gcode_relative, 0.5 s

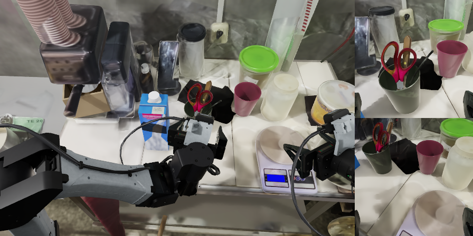R 246 -238 223, 78 45 -43, 50 -86 0, 98. L 304 3 181, 97 -18 -16, -19 -98 -5, 97. Camera -86 16 721, 61 7 -79, 7 -100 -4

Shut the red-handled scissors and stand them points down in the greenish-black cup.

T1 G91 G1 X0.0 Y0.0 Z0.0 A0.0 B0.0 C0.0 S98.2
T2 G91 G1 X-1.7 Y-0.4 Z0.6 A0.1 B0.1 C0.1 S98.0
